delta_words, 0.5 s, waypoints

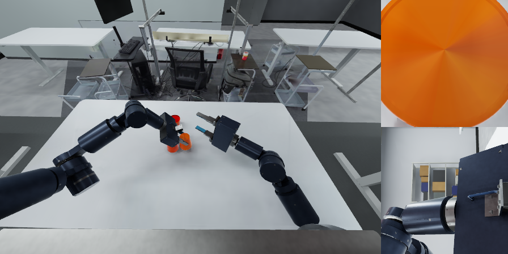R 40 433 371, -82 -1 58, 0 100 1, 83. L -27 585 380, 61 79 6, 19 -8 -98, 57. Base. Head 0 52. Camera 675, 0 79 62, 100 -1 0

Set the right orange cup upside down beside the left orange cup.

R right 0 tipaway 0 close 2 L left 3 down 21 away 1 tipaway 4 cw 3 tipleft 4 close 40 B500500500 E500499
